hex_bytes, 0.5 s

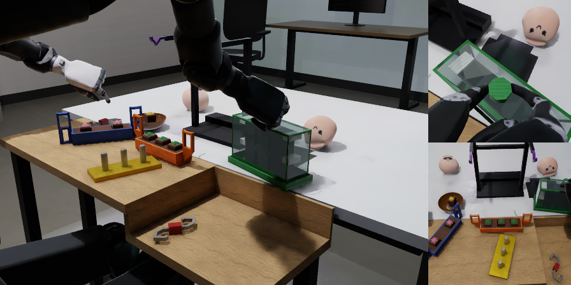R 124 284 949, 19 71 68, 97 -1 -25, 23, tips -4 95 168, -4 138 184, -15 93 120, -33 96 122, -55 97 119. L -339 336 1291, 30 81 51, 86 0 -51, 34, tips -1 109 159, -1 165 168, 8 104 106, 27 105 107, 46 109 110. Camera 418, 0 34 94, 100 1 0

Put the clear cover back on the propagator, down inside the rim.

8287FF7F37F87F37EF7EC7FF7E280A7F78868188008008008008008008008008008008008008008008009EB800800800800800800800800800800800800800800800
